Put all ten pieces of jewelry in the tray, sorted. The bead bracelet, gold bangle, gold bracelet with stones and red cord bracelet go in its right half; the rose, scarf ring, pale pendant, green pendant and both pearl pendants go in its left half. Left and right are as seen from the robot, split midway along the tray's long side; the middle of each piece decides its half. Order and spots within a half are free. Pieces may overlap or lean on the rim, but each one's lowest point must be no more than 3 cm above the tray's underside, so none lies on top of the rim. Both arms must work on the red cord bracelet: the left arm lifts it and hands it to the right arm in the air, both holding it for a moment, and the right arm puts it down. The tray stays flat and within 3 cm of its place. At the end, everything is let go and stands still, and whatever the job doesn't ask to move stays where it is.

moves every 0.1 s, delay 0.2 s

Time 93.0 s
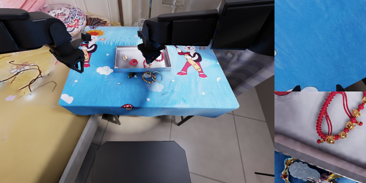C561 R513600349499600506589498546015e575524313 L440589326500600501583500444028e384511279

R468493507
R472495508
R472496511502502501500
R473497511502502501500
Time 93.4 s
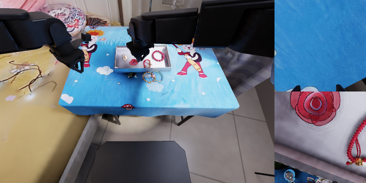C561 R501599351499600508589497545015e564524314 L440589326500600501583500444028e384511279

R468500505502499501500
R472505505502500501500
R476511506502501501500
R478514505
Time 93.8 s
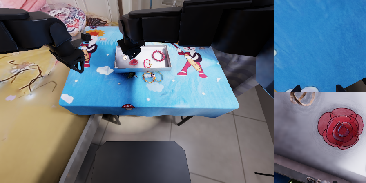C561 R491599354498599511590497544015e555525314 L440589326500600501582500443028e384511279

R486518504
R493520503501501500500
R498514502
R500512501
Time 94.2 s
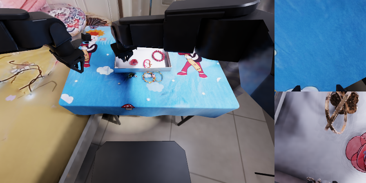C561 R484606355496599512590498544015e548529314 L440589326500600501582500443028e384511279

R498510502e497511498
R498511500e497513498
R498512497
R497507499
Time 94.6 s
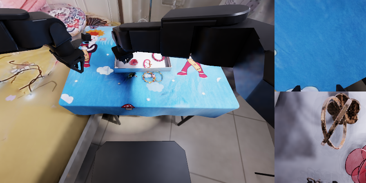C561 R485611356497599513590497544015e546533313 L440589326500600501582500443028e384511279

R497502502
R497504501
R497506500
R498506500
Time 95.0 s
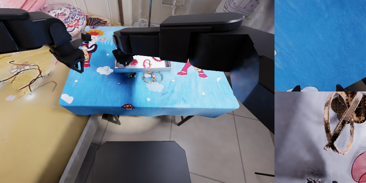C561 R485613356497599513590497544015e546536313 L440589326500600501582500443028e384511279

R498503500500500500514
R498500500501500500513
R498500500501500500510
R498500499
